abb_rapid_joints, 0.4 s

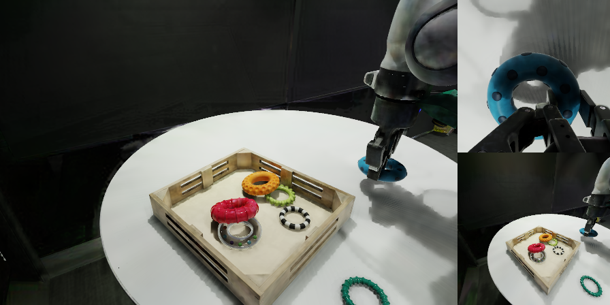R joints 28 12 -24 -131 8 142 -13, 527 49 59, 0 2 -100, -23 97 2, 29. Camera 281 549 376, 77 -42 -49, -50 -86 -4
MoveAbsJ [28.5,11.7,-23.5,-131.3,7.6,141.8,-13.5], vmax, fine, tool0;
g_MoveTo 28.8;

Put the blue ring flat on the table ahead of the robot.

MoveAbsJ [28.3,13.8,-23.6,-131.4,7.6,143.5,-13.7], vmax, fine, tool0;
g_MoveTo 0.0;
